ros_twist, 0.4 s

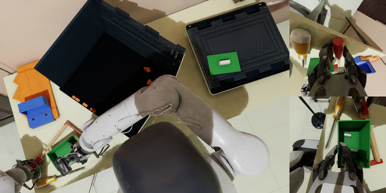R 268 284 59, -10 67 -74, 99 12 -3, 3. L 341 455 19, 19 -12 -97, 91 38 14, 27. Camera 169 -7 1166, 16 -10 -98, -51 -86 0

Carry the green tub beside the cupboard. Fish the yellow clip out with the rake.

right_twist: {linear: {x: -0.004, y: 0.001, z: 0.007}, angular: {x: 0.01, y: 0.00, z: 0.01}}
right_gripper: {position: 0.000}
left_twist: {linear: {x: -0.002, y: 0.000, z: 0.000}, angular: {x: 0.00, y: 0.02, z: 0.00}}
left_gripper: {position: 0.000}
